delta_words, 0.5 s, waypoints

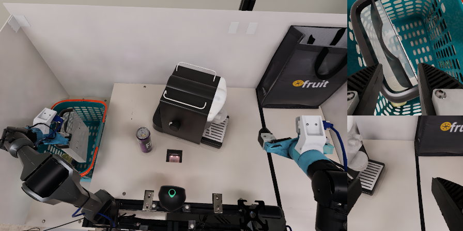R 333 579 283, 6 62 78, 100 -5 -4, 93. L -460 811 386, 10 87 49, 95 7 -31, 43. Camera 1072, 1 86 51, 100 -1 0

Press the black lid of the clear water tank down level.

R right 0 tipaway 0 L right 4 down 7 near 14 ccw 1 tipright 4 close 1
